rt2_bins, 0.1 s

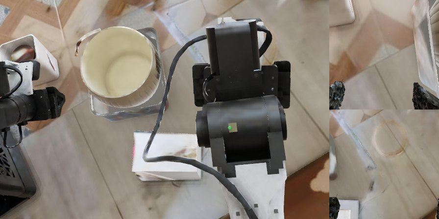R 374 -193 297, 56 -1 -83, 0 -100 1, 93. L 390 251 133, 47 -4 -88, 6 -100 7, 72. Camera 146 -198 861, 28 21 -93, 6 -98 -20

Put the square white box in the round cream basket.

0 128 128 128 128 128 128 0 122 121 125 126 125 114 59
